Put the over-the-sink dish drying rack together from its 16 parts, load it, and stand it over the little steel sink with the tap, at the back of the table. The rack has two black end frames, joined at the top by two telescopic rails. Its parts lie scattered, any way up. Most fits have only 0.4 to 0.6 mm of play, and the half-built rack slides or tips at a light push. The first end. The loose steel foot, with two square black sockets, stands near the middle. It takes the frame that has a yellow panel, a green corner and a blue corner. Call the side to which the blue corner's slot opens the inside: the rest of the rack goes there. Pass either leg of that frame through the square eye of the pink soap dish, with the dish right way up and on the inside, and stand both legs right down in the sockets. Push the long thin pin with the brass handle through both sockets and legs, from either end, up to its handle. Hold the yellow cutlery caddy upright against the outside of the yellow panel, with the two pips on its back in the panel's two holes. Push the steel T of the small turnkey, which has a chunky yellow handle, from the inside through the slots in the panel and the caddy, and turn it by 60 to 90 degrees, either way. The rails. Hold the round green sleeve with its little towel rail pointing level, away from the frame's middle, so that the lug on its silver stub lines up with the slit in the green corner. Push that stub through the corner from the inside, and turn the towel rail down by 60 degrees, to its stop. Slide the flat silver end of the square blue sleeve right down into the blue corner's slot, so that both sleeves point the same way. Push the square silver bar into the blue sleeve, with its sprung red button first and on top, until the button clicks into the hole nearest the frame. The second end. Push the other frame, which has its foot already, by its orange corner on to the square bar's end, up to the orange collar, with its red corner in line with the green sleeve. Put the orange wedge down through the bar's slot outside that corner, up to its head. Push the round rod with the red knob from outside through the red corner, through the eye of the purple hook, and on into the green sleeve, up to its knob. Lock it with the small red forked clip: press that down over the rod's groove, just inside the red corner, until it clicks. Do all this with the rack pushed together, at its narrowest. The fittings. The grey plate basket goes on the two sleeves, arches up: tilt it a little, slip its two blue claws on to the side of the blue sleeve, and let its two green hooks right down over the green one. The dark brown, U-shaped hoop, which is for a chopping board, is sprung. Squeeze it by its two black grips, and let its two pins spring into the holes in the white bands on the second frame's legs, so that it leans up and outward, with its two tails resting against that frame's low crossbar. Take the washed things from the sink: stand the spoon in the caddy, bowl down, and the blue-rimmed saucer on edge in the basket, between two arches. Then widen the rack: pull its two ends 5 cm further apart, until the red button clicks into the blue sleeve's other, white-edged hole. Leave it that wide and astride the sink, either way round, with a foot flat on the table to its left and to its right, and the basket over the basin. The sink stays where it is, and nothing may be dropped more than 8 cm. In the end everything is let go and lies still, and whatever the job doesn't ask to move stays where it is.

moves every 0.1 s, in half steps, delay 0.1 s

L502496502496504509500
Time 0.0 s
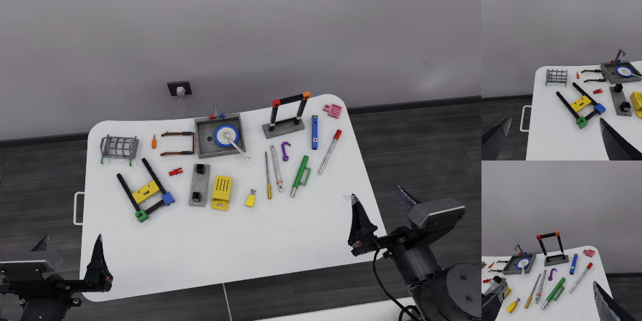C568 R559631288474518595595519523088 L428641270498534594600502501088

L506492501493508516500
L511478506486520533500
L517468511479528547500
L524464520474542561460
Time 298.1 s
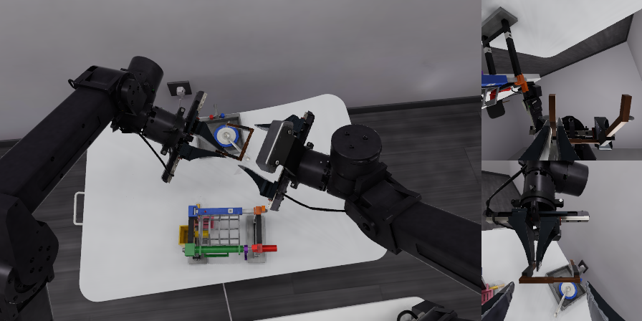C568 R503628309416530546538471588073 L495636307584551480538471588005

R483504508
R484504509
R486504509
R487504507
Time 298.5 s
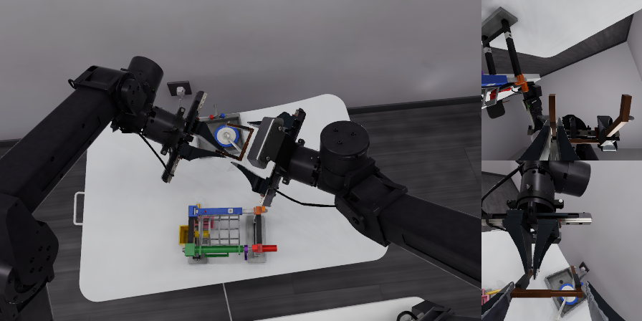C568 R500629310416530546537471588073 L495636307584551480538471588005

R493502504
hold
hold
hold
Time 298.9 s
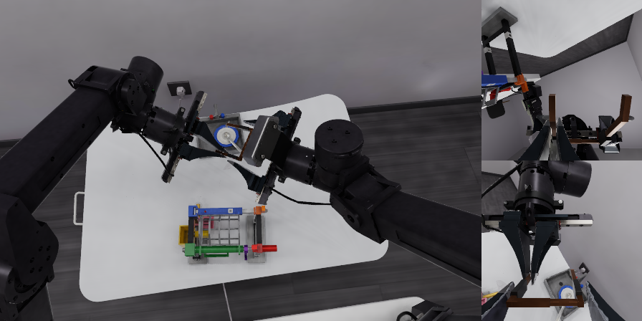C568 R499629311416530546538471588073 L495636307584551480538471588005

hold
hold
R500502500500500500460
R500500500500500500460
R500500500500500500460
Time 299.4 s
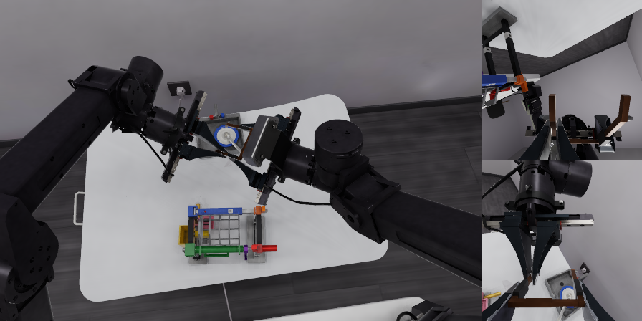C568 R498629310415529544536472589048 L495636308584550481538471588005

R505500505500502500460 L501504496
R505500505500502500460 L501504496
R505500505500502500460 L501504496
R503500504 L500504498
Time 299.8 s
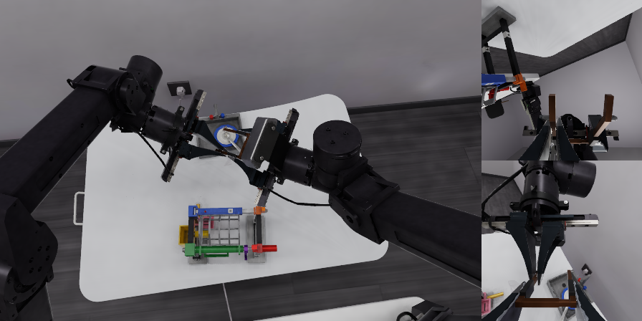C568 R498629310415529544536472589048 L495636307584550481537471588005

R503500504 L500504498
R503500504
R503500504
R503500504 L500502498500502500514
R503500504 L500502498500502500509
R503500504 L500502498498500500506
hold
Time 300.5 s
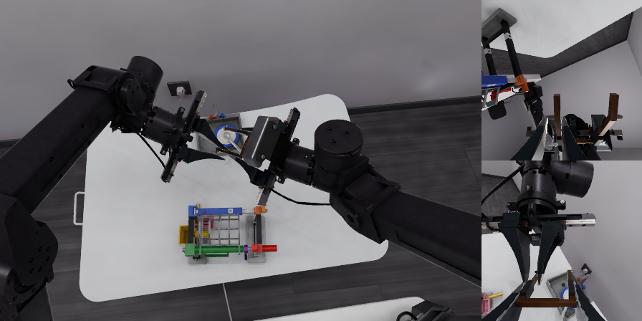C568 R499629310415529544537472589048 L495636307584551480539470587014

hold
hold
hold
hold
L493496504
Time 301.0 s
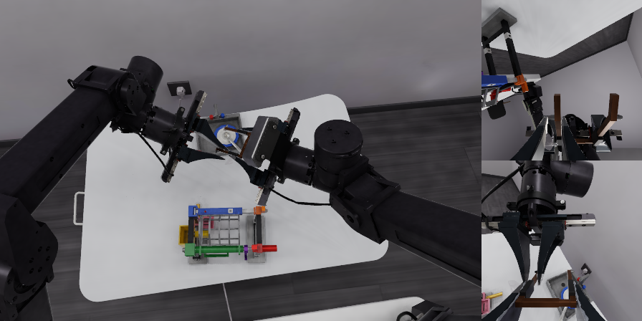C568 R499629310415529545537472589048 L495636307584551480539470587014

L487492505
L484490503
L484490503
L484492503
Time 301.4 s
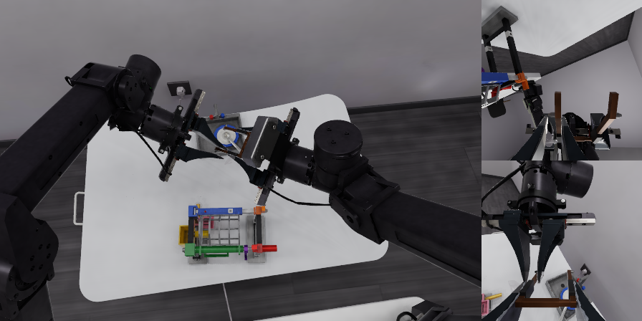C568 R499629310415529545537472588048 L494635307584550480539471587014

L483492506
L481492506
L484496503
R496500493 L491500504
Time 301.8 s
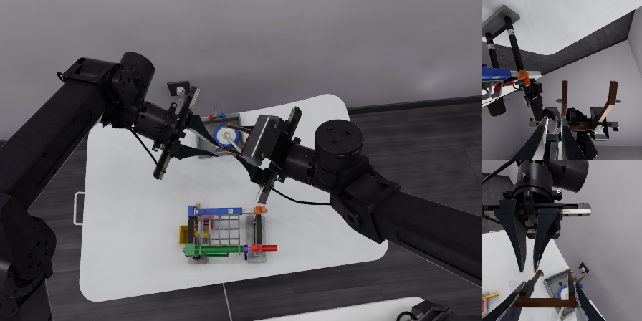C568 R501630313418530549541471586048 L491633307584550479538473588014

R486498482498490502490 L497500507
R489496486498490502490 L499500504
R492498491500494502490 L499500506
R495498495 L499500506
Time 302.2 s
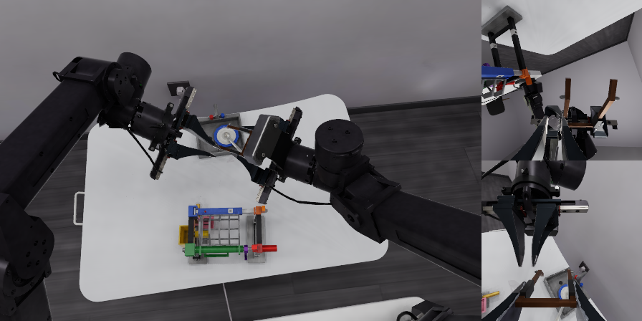C568 R500630311416530546538472588048 L491633307584550479538472588014

R498498498 L499500504
hold
hold
hold
